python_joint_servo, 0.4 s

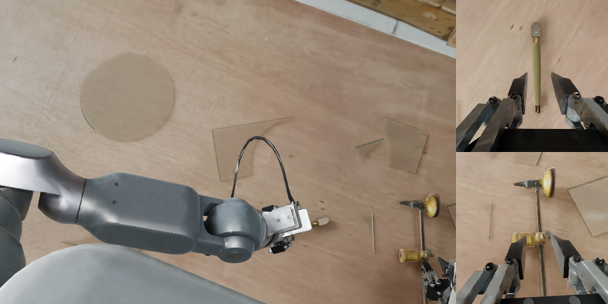R joints -93 53 30 87 19 -17 -21, 314 -371 80, 55 21 -81, 36 -93 0, 34. L joints 40 -64 55 -92 -52 40 -28, 269 -76 68, 25 -35 -90, -81 -59 0, 31. Camera 111 4 1199, 23 9 -97, 37 -93 0
right.servo_j([-1.630, 0.925, 0.529, 1.523, 0.331, -0.291, -0.370])
right.gripper.move(0.034)
left.servo_j([0.699, -1.124, 0.967, -1.598, -0.910, 0.696, -0.481])
left.gripper.move(0.031)

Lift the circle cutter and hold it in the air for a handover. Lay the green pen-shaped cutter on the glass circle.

right.servo_j([-1.461, 0.978, 0.435, 1.345, 0.287, -0.255, -0.379])
right.gripper.move(0.032)
left.servo_j([0.644, -1.230, 1.065, -1.387, -0.952, 0.574, -0.459])
left.gripper.move(0.030)
